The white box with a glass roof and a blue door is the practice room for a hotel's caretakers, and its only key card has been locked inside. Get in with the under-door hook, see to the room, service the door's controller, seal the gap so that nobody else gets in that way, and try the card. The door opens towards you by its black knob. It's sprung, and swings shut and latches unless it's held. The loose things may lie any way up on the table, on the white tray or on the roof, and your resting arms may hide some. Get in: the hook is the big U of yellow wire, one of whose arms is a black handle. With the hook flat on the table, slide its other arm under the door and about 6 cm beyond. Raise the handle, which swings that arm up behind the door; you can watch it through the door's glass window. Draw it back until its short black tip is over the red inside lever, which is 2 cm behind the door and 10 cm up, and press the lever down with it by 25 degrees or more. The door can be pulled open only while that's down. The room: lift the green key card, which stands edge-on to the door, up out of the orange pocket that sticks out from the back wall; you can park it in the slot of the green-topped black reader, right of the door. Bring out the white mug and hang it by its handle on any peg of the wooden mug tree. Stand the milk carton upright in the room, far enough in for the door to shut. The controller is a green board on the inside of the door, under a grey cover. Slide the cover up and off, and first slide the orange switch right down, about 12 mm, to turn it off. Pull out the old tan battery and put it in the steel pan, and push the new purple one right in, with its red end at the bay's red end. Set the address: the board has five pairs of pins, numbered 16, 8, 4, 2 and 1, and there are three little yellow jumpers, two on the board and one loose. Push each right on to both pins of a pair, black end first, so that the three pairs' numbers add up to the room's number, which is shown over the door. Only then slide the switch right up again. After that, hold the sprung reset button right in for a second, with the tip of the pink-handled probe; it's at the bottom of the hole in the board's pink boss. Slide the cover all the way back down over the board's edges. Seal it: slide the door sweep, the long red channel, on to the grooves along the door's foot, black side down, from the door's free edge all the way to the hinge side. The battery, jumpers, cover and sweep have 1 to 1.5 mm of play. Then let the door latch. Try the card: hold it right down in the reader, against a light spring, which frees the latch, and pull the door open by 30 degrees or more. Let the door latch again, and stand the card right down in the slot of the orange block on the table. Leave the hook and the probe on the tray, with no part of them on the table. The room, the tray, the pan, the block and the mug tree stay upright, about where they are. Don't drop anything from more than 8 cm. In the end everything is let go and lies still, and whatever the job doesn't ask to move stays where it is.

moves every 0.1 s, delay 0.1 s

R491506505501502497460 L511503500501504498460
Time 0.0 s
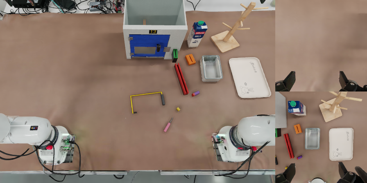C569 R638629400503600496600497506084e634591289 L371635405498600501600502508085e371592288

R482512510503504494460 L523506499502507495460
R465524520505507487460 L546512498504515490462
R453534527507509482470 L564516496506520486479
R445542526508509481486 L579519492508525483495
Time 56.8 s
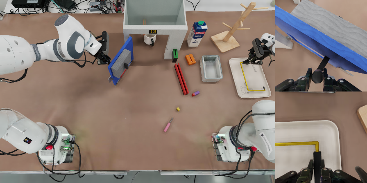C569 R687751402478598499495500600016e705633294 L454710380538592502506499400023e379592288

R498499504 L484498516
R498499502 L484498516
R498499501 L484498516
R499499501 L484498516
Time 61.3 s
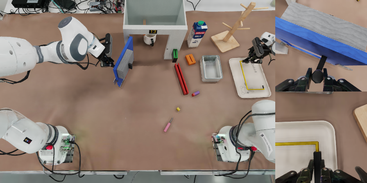C569 R687751404477597500495499600016e705634295 L459710376540592500503498400023e380592288

L476499521501497502490
L473499524501497503490
L472499525501498503490
L471499526502498504490
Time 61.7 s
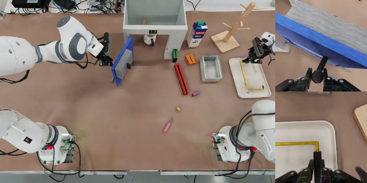C569 R687751404477597500495499600016e705634295 L457710378540592500505498400023e380592288

L475499523502499504490
L478499521502499504490
L480499519502500504490
L481499519502500504490
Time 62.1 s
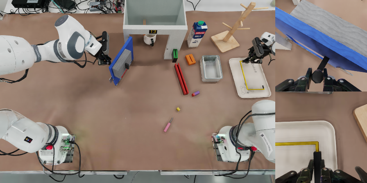C569 R687751404477597500495499600016e705634295 L455710379540592501506498400023e379592288

L481499519502500504490
L481499519502500504490
L481499519502500504490
L481499519502500503490
L481499519501500503490
L481499519501500503490
L481499518501500503490
L482499518501500503490
L482499518501500504490
L482499518501500504490
L482499518501500504490
L482499518501500504490
L482499518501500503490
L482499518501500503490
L482499518501500503490
L482499518501500503490
L482498518501500503490
L500500500500500500490
hold
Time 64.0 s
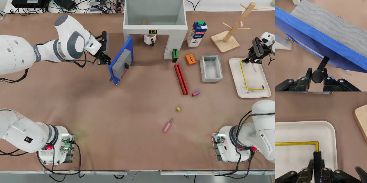C569 R687751404477597500495499600016e705634295 L454710379540592501506498400023e379592288

hold
L496500503
L493500506
L491500507
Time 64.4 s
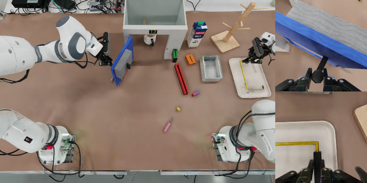C569 R687751404477597500495499600016e705634295 L457710378541591500505498400023e380592288

L491500507
L491500507
L491500507
L491500507
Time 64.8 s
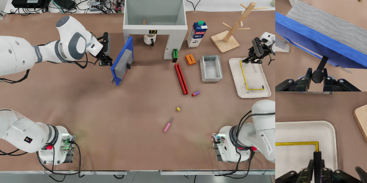C569 R687751404477597500495499600016e705634295 L457710378541591500505498400023e380592288

L490500507
L490500507
L490500507
L490500507
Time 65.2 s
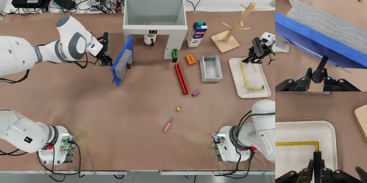C569 R687751404477597500495499600016e705634295 L457710377541591500505498400023e380592288

L490500507
L493500506e499500501
L497500502500500500490e500500500
L500500500e500500500
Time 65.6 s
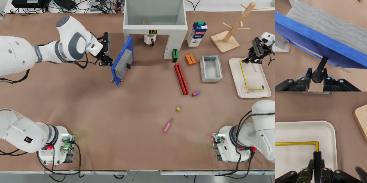C569 R687751404477597500495499600016e705634295 L457710377541591500504498400023e380592288

L498500502e500500500
L494500504
L492500507
L490500508
